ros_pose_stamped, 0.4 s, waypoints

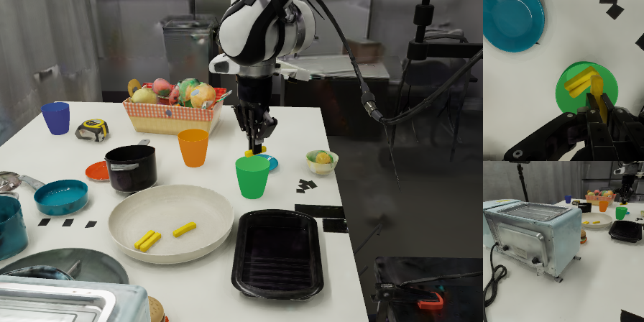R 423 -469 121, -3 0 -100, -58 81 2, 9. Camera 413 460 566, 4 -89 -46, -100 -4 0
pose: {position: {x: 0.4225, y: -0.4692, z: 0.1207}, orientation: {x: 0.306, y: -0.952, z: -0.007, w: 0.013}}
gripper: {position: 0.0086}

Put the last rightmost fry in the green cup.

pose: {position: {x: 0.4286, y: -0.4727, z: 0.0769}, orientation: {x: 0.299, y: -0.954, z: 0.001, w: 0.003}}
gripper: {position: 0.0003}
